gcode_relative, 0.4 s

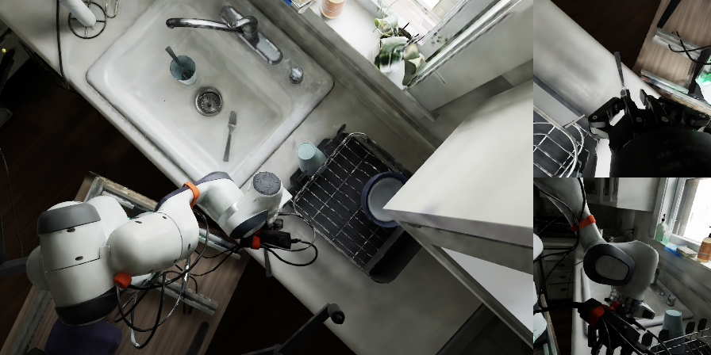R 157 -320 276, -42 -11 -90, -39 92 7, 28. Camera 274 -294 1629, 3 2 -100, 42 -91 0

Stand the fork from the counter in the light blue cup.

G91 G1 X-11.6 Y-22.1 Z-16.9 A-1.6 B-1.0 C3.9 S27.2
